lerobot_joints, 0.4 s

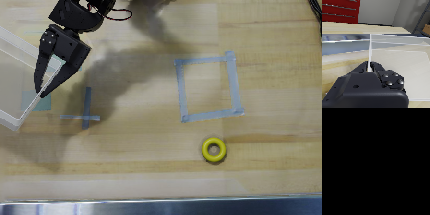R joints 35 -11 72 -46 -73, 208 -147 100, 81 -53 -26, -47 -84 25, 2. Camera 351 46 702, -18 -2 -98, -2 100 -1
{"j1.pos": 34.5, "j2.pos": -10.8, "j3.pos": 72.5, "j4.pos": -46.4, "j5.pos": -73.4, "grip.pos": 2}

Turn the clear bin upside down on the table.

{"j1.pos": 34.7, "j2.pos": -11.0, "j3.pos": 72.5, "j4.pos": -46.2, "j5.pos": -61.9, "grip.pos": 0}
